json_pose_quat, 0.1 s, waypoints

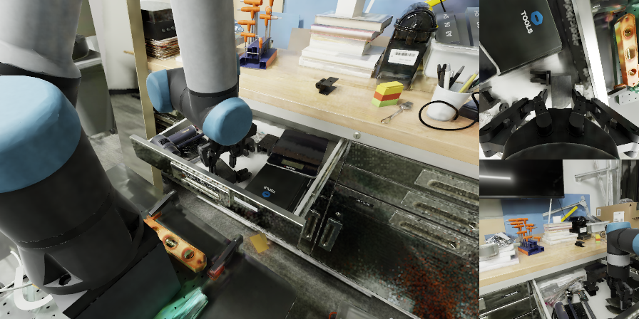R 346 52 -103, -6 2 -100, -96 28 6, 54. Camera -11 -295 339, 60 48 -64, 62 -79 -1
{"arm": {"position": [0.346, 0.052, -0.103], "rotation": [0.019, 0.600, -0.800, -0.024], "gripper": 0.054}}

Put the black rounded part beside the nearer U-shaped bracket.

{"arm": {"position": [0.345, 0.052, -0.102], "rotation": [0.003, 0.600, -0.800, -0.002], "gripper": 0.045}}
